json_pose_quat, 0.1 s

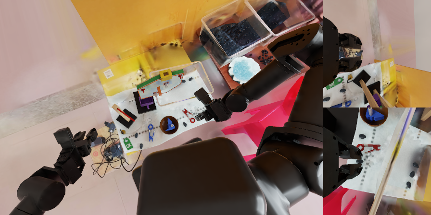R 234 -273 15, 17 3 -99, 18 -98 0, 16. L 398 308 131, 63 -13 -77, -21 -98 0, 27. Camera 158 26 900, 24 -13 -96, -45 -89 1
{"right": {"position": [0.234, -0.273, 0.015], "rotation": [0.008, -0.992, -0.090, -0.085], "gripper": 0.016}, "left": {"position": [0.398, 0.308, 0.131], "rotation": [0.036, 0.935, -0.097, 0.338], "gripper": 0.027}}

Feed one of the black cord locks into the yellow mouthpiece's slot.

{"right": {"position": [0.234, -0.273, 0.014], "rotation": [0.009, -0.992, -0.091, -0.086], "gripper": 0.000}, "left": {"gripper": 0.028}}
